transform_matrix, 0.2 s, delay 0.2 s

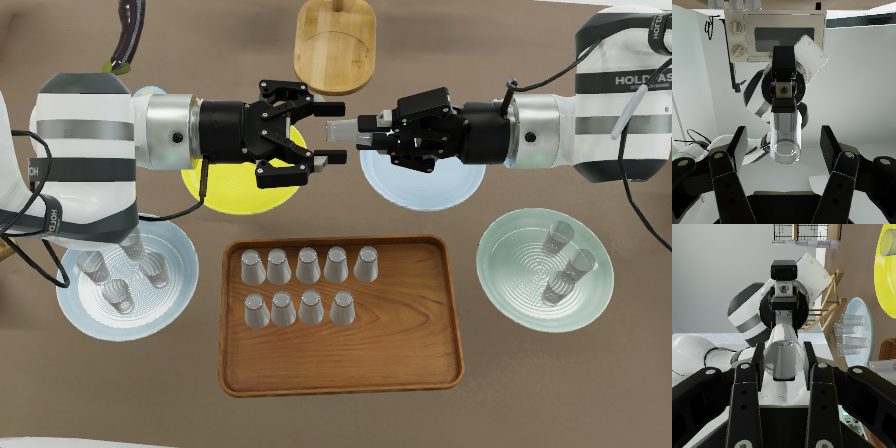R 475 -18 192, -9 100 1, -1 1 -100, 33. L 474 12 193, 8 -100 0, 100 8 0, 68. Camera -16 3 850, 49 1 -87, 6 -100 2
right matrix: 0.996 -0.008 -0.085 0.475 0.086 0.007 0.996 -0.018 -0.007 -1.000 0.008 0.192; gripper: 0.033
left matrix: 0.005 0.997 0.082 0.474 0.002 0.082 -0.997 0.012 -1.000 0.005 -0.002 0.193; gripper: 0.068

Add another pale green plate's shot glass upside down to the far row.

right matrix: 0.996 -0.007 -0.084 0.476 0.084 0.002 0.997 -0.018 -0.006 -1.000 0.002 0.194; gripper: 0.000
